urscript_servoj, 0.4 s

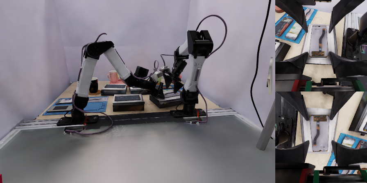R joints -6 79 54 -77 -33 -115, 188 -258 94, -14 55 -83, 96 27 1, 85. L joints -71 110 52 37 2 1, 163 -177 70, 27 -89 -36, -96 -28 0, 81. Camera -662 72 419, 93 -11 -36, -12 -99 0
servoj([-0.1030, 1.3852, 0.9424, -1.3471, -0.5673, -2.0113]) # right
rq_move(3) # right
servoj([-1.2319, 1.9227, 0.9149, 0.6428, 0.0407, 0.0251]) # left
rq_move(15) # left

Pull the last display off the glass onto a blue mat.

servoj([-0.1011, 1.3898, 0.9285, -1.3296, -0.5668, -2.0107]) # right
rq_move(1) # right
servoj([-1.2321, 1.9229, 0.9194, 0.6351, 0.0399, 0.0235]) # left
rq_move(70) # left
